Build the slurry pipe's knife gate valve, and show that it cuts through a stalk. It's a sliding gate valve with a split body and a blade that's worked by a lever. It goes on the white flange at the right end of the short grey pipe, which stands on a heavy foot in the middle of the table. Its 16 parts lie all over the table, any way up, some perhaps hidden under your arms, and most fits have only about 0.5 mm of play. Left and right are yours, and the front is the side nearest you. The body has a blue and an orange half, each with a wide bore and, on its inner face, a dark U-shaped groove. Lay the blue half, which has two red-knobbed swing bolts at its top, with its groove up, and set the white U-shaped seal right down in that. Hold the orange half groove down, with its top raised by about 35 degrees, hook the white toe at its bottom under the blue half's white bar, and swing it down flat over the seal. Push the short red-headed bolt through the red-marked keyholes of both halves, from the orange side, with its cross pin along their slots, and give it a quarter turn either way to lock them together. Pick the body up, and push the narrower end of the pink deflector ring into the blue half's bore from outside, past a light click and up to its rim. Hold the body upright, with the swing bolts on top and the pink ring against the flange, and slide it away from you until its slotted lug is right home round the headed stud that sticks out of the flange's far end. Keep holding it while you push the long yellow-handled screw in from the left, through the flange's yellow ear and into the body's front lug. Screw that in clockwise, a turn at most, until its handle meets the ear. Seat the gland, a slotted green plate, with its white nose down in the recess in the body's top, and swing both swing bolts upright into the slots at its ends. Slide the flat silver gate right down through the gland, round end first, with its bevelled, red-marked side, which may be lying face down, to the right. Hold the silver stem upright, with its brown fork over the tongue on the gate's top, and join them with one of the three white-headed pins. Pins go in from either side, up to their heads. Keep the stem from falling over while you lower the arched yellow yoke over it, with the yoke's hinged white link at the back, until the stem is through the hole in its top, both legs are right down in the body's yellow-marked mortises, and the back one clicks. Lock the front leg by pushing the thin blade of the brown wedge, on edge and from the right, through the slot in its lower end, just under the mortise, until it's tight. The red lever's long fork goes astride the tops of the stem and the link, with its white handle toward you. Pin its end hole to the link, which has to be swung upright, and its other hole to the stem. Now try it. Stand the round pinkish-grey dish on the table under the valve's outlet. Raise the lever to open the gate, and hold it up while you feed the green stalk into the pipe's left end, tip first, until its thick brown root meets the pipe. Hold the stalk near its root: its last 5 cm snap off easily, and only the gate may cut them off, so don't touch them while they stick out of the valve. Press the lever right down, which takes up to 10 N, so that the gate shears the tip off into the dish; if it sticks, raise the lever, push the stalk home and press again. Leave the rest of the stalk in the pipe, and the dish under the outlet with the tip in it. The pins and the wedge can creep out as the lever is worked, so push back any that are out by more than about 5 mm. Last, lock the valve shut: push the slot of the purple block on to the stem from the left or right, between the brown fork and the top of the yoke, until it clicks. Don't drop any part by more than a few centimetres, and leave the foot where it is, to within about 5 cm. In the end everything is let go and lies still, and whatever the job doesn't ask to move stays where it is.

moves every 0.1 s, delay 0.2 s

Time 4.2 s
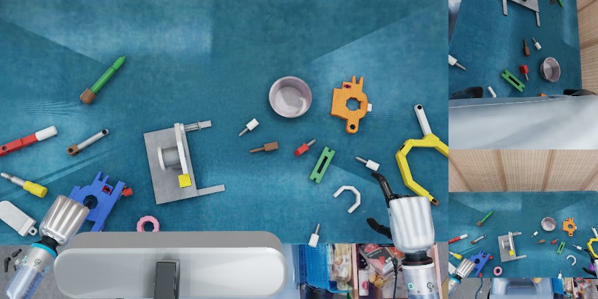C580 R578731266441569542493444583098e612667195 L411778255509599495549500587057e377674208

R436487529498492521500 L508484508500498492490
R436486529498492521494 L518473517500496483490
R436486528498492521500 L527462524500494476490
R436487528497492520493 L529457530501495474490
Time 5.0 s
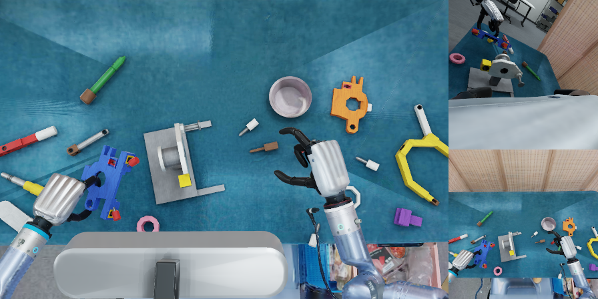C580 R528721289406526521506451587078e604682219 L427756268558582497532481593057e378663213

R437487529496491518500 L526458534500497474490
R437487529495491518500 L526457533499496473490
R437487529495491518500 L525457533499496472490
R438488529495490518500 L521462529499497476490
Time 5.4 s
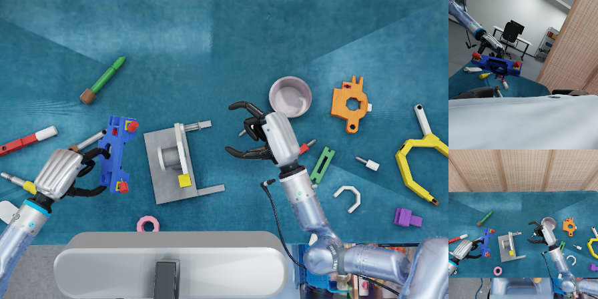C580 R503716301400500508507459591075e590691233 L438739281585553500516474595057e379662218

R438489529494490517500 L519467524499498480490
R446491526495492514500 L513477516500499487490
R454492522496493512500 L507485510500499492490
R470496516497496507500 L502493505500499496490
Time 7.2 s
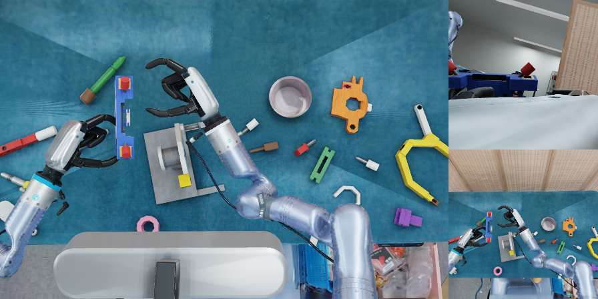C580 R466708317407464491501473596074e558697247 L447722294598517504501473596057e382665223

R488497499
R491497499
R494499499
R495499500498500500500
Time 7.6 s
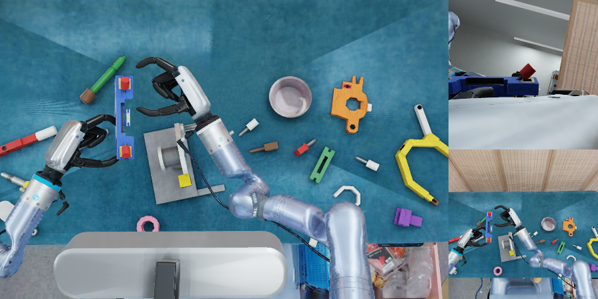C580 R461707317407464491500475597074e556697248 L447722294598517504501473596057e382665223

R495499501e496494504
R493497499e494493505
R493498499
R497499500
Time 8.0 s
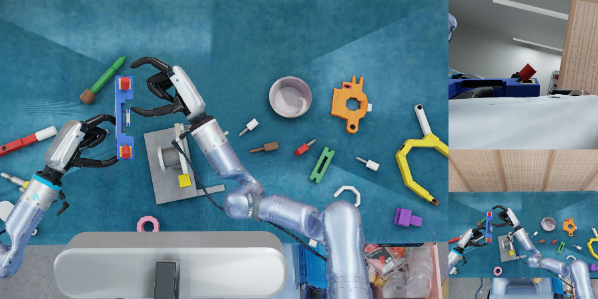C580 R459707317407463491500477597074e554696249 L447722294598517504501473596057e382665223

R499500500499500500460
R500500501499500500460
R500499500500500500460
R500500500500500500463
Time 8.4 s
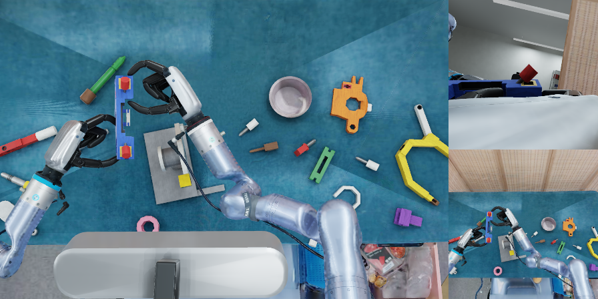C580 R457706317407463491500477597046e553695249 L447722294598517504501473596057e382665223

R500500500500500500463
R500500500500500500463
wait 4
L500500500500500500531
L500500500500500500531
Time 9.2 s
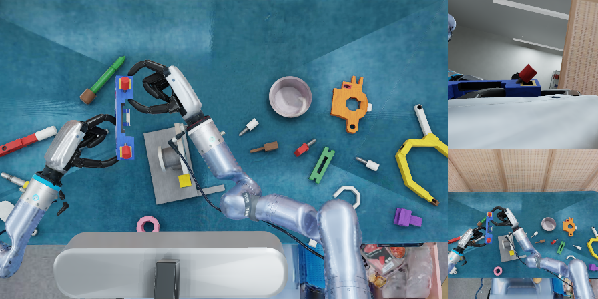C580 R457706317407463492500477597043e553695249 L447722294598517504501473596057e382665223

L500500500500500500524
L500502499500500500507
L500502499
hold
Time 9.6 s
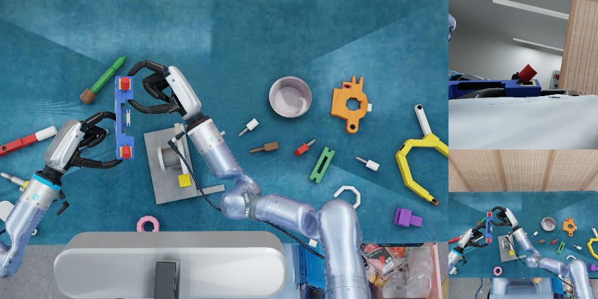C580 R457706317407463491500478597043e553695249 L447722294598517504501472596076e382665223

hold
L492499499
L483498499
L477497500
L478497499
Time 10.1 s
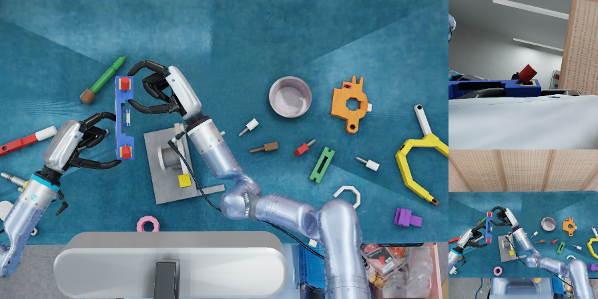C580 R457706317407463492500478597043e553695249 L446722294599516503501473596076e381664223

L487498499
L495500499
hold
hold
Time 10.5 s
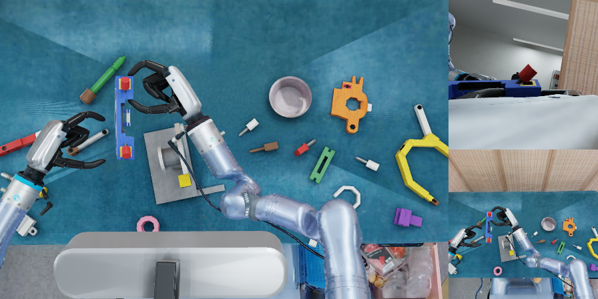C580 R457706317407463492500478597043e553695249 L439721294598517504501472596076e381662221

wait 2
R506499497502498496490
R511499493504496492490
R525499486508493483490
R534501478512489476490
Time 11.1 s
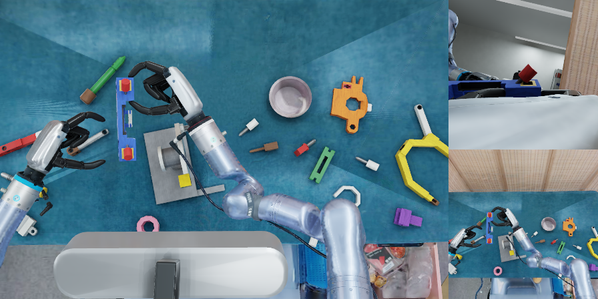C580 R458706316406467489497476597043e557692250 L439721293598517504501472596076e381662221

R541504475514488475490
R539510473515488475490
R536518470516488476490
R535522468517488477490
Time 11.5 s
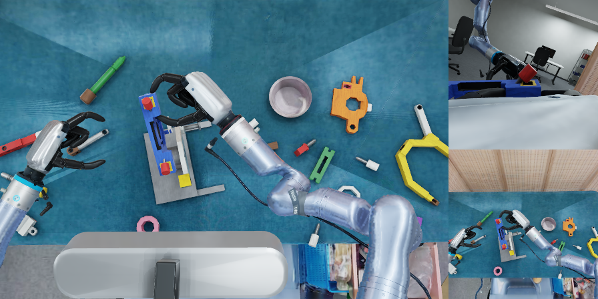C580 R472707307404500472474463589043e573679250 L439721293598517504501472596076e381662221

R533529465517487478490
R532532463518487478490
R529538460518487479490
R527540458517486480490
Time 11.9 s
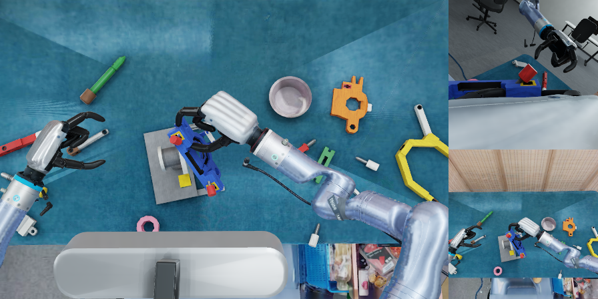C580 R485717294417539461445455570043e584667247 L439721293598517504501472596077e381662221

R524544458517485481490
R523544459516485481490
R522546459515485481490
R523547460515485482490
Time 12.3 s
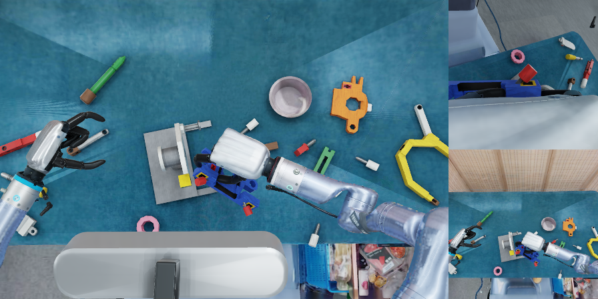C580 R496733277442571461420459544043e588664245 L439721293598517504501472596077e381662221

R525549463514484482490
R525550464513483483490
R527550467513482484490
R529551469513482484490
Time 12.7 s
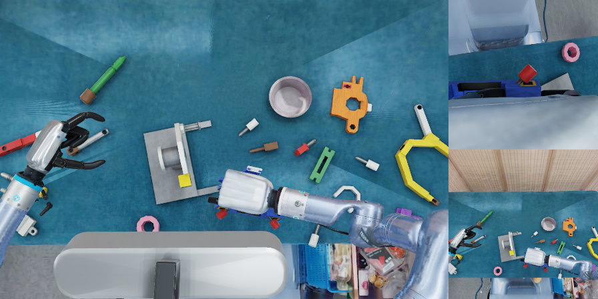C580 R505753262471591470404475515043e589666243 L439721293598517504501472596077e381662221

R527545475512484487490
R523538478509486490490
R517527486506490493490
R511517491504494496490
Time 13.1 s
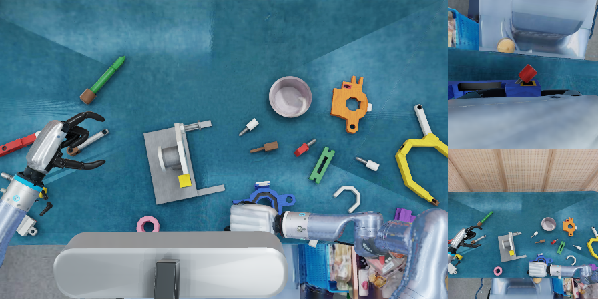C580 R516771251496599485401494487043e588670243 L439721293598517504501472596077e381662221

R505508497502497498490
R503504498
hold
hold
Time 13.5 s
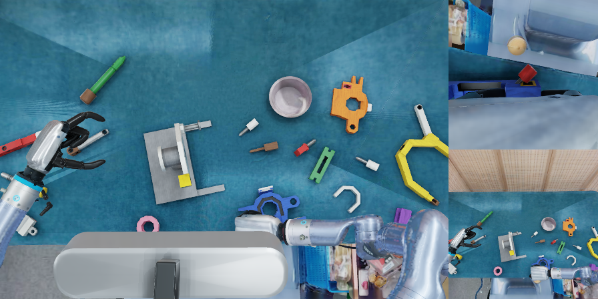C580 R520777248502599489402499479043e588673243 L439721293598517504501472596077e381662221

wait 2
R500503500
R500505500499501500490
R500507501
R500507501
R499504500
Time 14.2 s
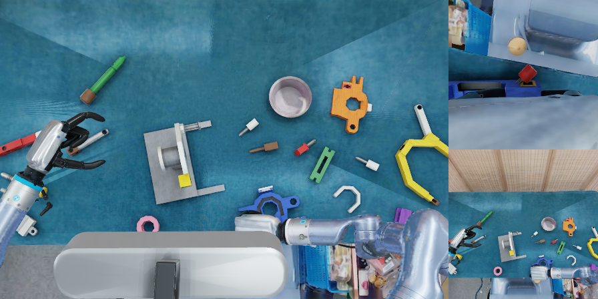C580 R520778248502599489402500479043e587674244 L439721293598517504501472596077e381662221

R499502499
R500502500
R500503500
R500503500
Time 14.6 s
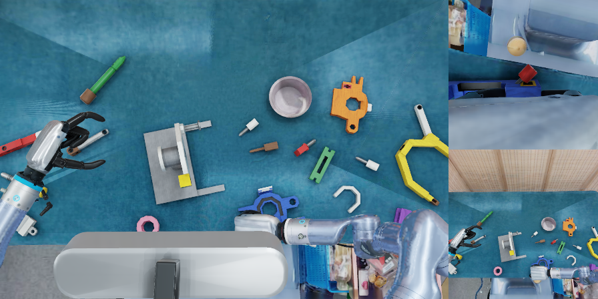C580 R519780248502599489402500480043e587676243 L439721293598517504501472596077e381662221

R500502500
R501502500
R500500500
hold
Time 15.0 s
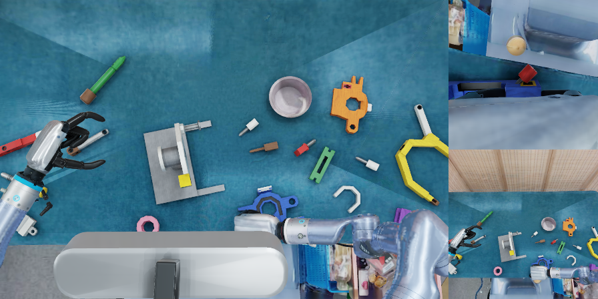C580 R519781248501599489402499479043e587677243 L439721293598517504501472596077e381662221

hold
hold
R500500500500500500524
R500500500500500500524
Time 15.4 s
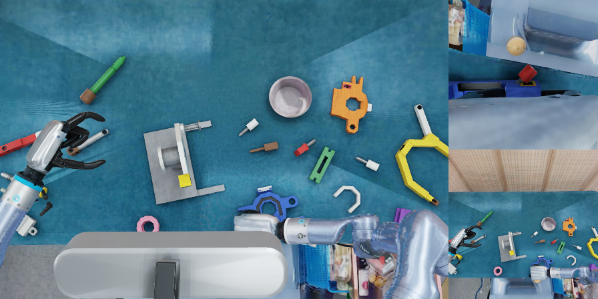C580 R519781248502599489402499480043e587677243 L439721293598517504501472596077e381662221

R500500500500500500519
R500500500500500500506
hold
hold
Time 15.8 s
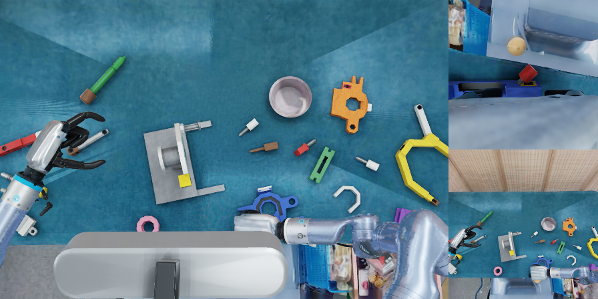C580 R519781248502599489402499480054e587676244 L439721293598517504501472596077e381662221

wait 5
R500491501
R500483502
R499478504
R499478503
R508484505500504500509
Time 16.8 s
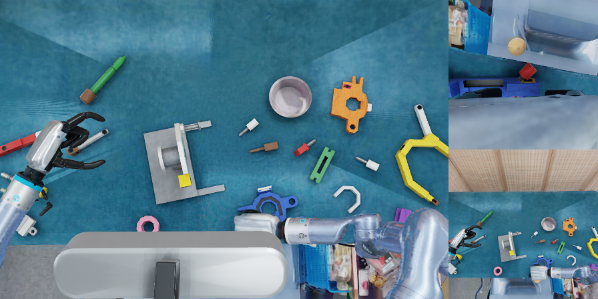C580 R519776248502599488402499479055e588673244 L439721293598517504501472596077e381662221

R517491508501508500509
R538492514501518500512
R552490518500525500510
R562496519500528499513
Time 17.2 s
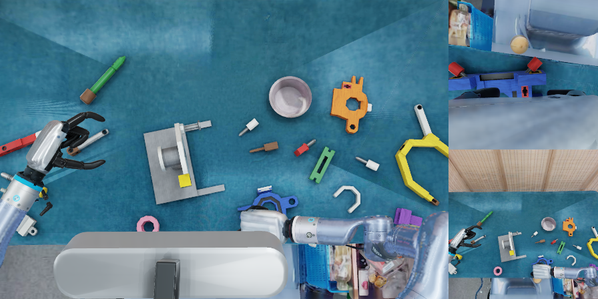C580 R524771251501599489401499488062e592667240 L439721293598517504501472596077e381662221

R561500517500528500510
R562504518500527500512
R563505520501527499510
R562507521502527499508
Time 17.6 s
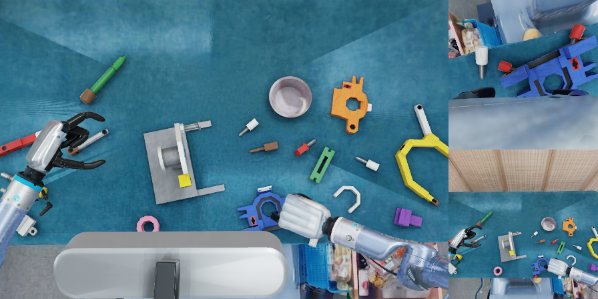C580 R547769258496599489403499526074e603665227 L439721293598517504501472596077e381662221

R561508521502527500500
R553510517501524500500
R545511513500520499500
R529509508499513499500
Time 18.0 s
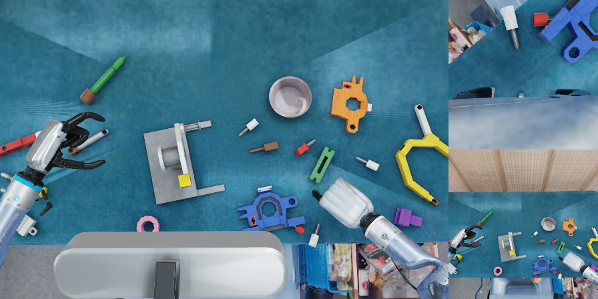C580 R572772266493599492420499560081e608667217 L439721293598517504501472596077e381662221

R519506505499508499500
R508503502500504500500
R504501501
hold
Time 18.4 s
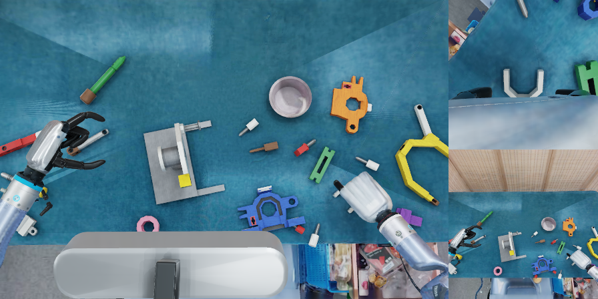C580 R582775269493599493431500573081e609670214 L439721293598517504501472596077e381662221

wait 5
R500506500
R499512500
R498514499
R499512499
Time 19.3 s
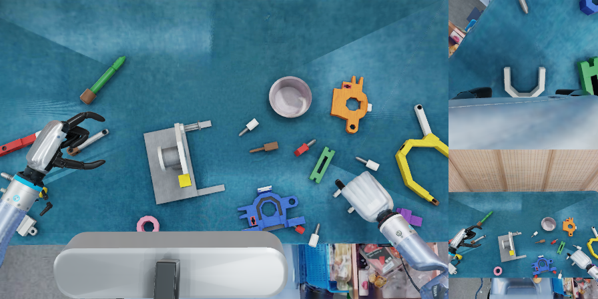C580 R583777269493599493432500573082e609671214 L439721293598517504501472596077e381662221

R499509499
R499506499
R499505498
R500507498
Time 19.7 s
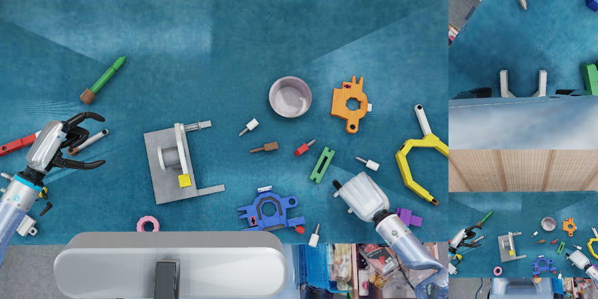C580 R582781269493600493432500573082e608676214 L439721293598517504501472596077e381662221

R499508498
R499508498
R499505499499500500460
R500502499499500500460
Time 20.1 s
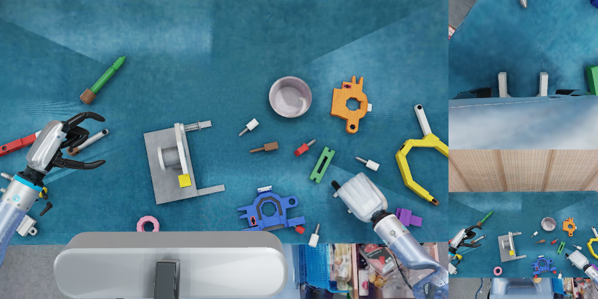C580 R582783269493600493432500573082e608678214 L439721293598517504501472596077e381662221

R500501499500500500460
R500501499500500500460
R500500499500500500460
R500500499500500500460
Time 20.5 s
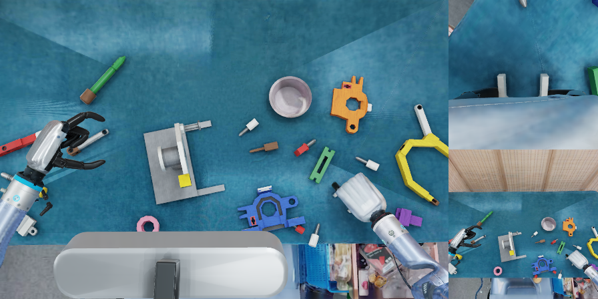C580 R582784269493600493432500573061e607679214 L439721293598517504501472596077e381662221

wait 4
R500495499
R500489499
R501486500
R500486501
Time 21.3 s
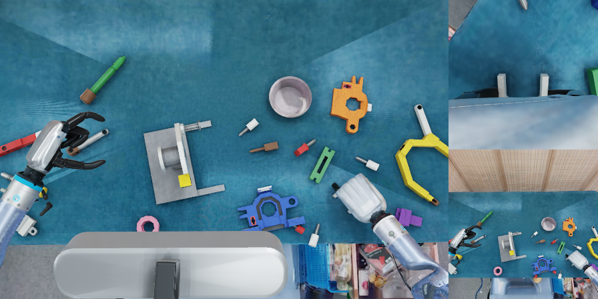C580 R582783268493599493432500573061e608678214 L439721293598517504501472596077e381662221

R492486502500495501490
R483485502500490502490
R464480499501479502490
R449475497501470503490
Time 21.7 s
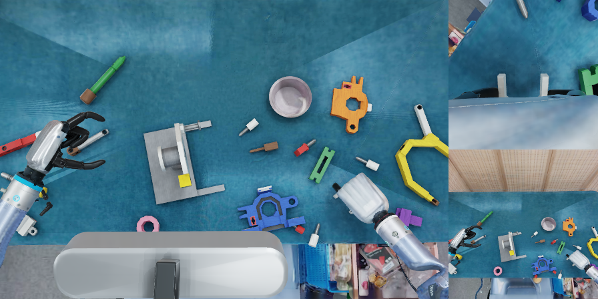C580 R580777268492599492429500570061e608672216 L439721293598517504501472596077e381662221

R439479497500465501490
R439488496499465498490
R438499494500465499490
R438507493502465500490
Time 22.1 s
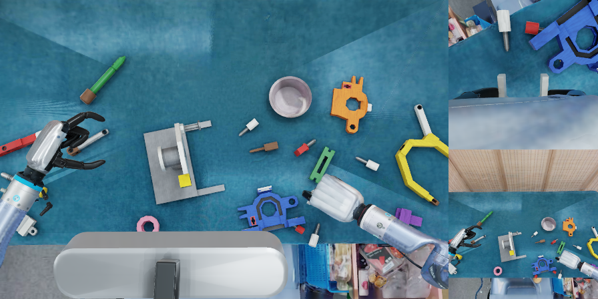C580 R559770267494599489406499535061e603667227 L439721293598517504501472596077e381662221

R449517492502470500490
R458522492502475499490
R475520494502483498490
R483513496501489500490
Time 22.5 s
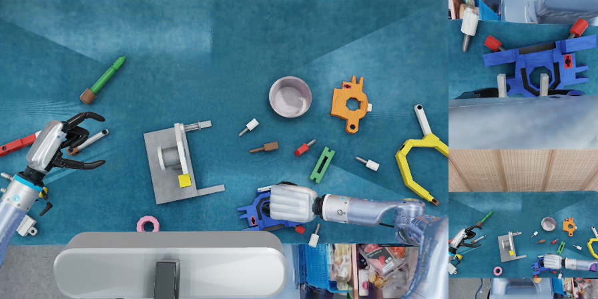C580 R537774263500599489400499491061e591670241 L439721293598517504501472596077e381662221

R494507499500495500490
R498502500
hold
hold
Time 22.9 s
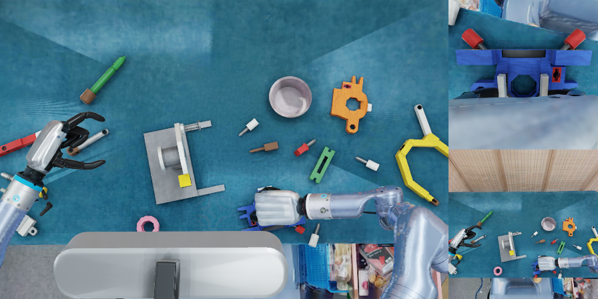C580 R531778262502600490403500478061e585676245 L439721293598517504501472596077e381662221

hold
hold
R499502501500501500490
R498503501
R498503500
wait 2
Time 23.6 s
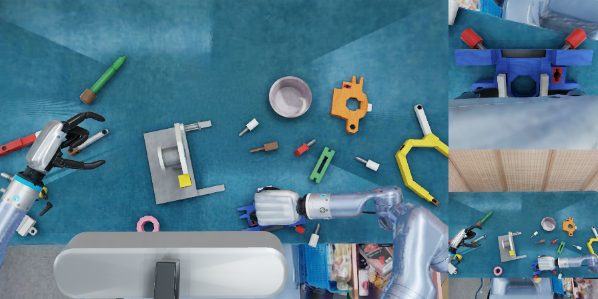C580 R531779262502599490402500478061e585676245 L439721293598517504501472596077e381662221

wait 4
R500500501500501501490
hold
R500503501
R499504500
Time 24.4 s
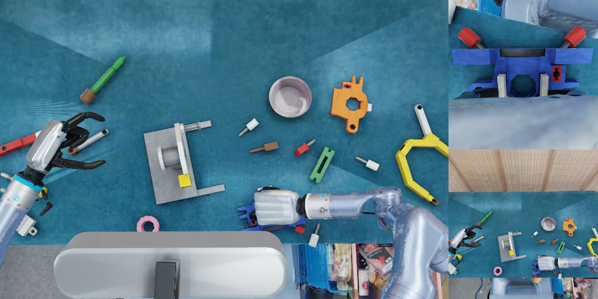C580 R531779262502600490402500479061e585677245 L439721293598517504501472596077e381662221

R500504500
R501503500
R501504500
R500500500
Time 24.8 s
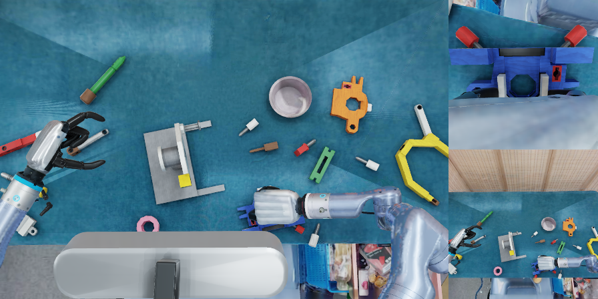C580 R530780262501600491402499479061e585678245 L439721293598517504501472596077e381662221

hold
hold
hold
hold
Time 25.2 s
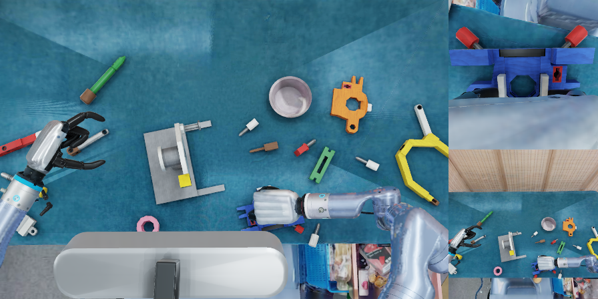C580 R530780262501600490402499479061e585678245 L439721293598517504501472596077e381662221

hold
R500501500
R500502500
R500503500
R500503500
R500502500
hold
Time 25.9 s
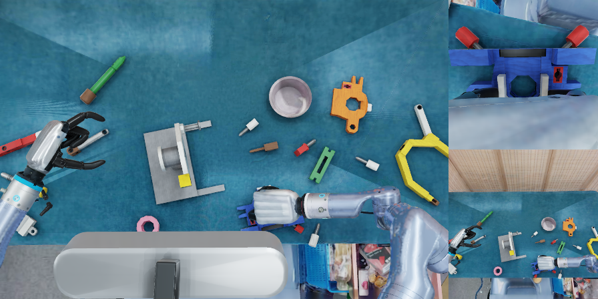C580 R530781262501600491402499479061e585678245 L439721293598517504501472596077e381662221

hold
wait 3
R500501499500500501533
R500501499500500501533
R500500500500500500527
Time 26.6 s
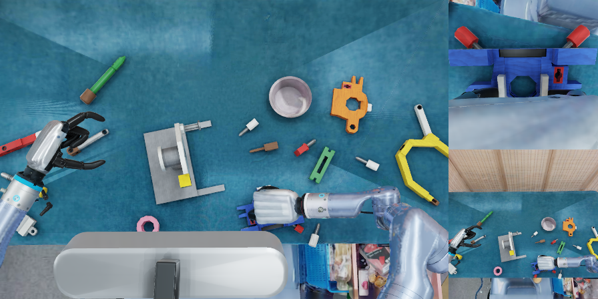C580 R530781262501600490402499479061e584679244 L439721293598517504501472596078e381662221

R500500500500500500506
hold
hold
hold
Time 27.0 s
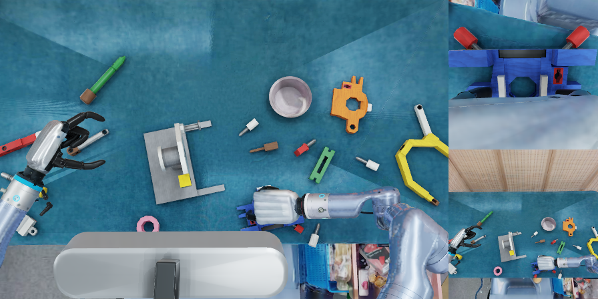C580 R530781262501600490402499479081e585679244 L439721293598517504501472596078e381662221

R500499500
R500498500
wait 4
R500491501
R500482502
R500478503
R499478503
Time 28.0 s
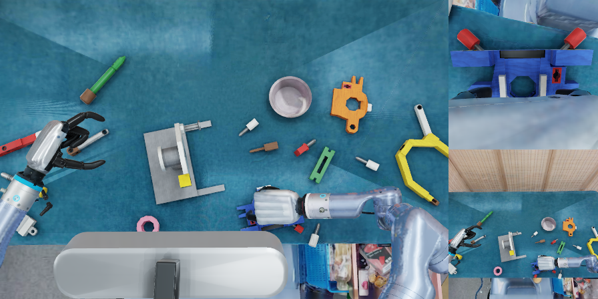C580 R530779262500600490402498479082e585677245 L439721293598517504501472596078e381662221

R503484508502504499500
R507490514503509498500
R518489526505520496500
R525485536507529496500
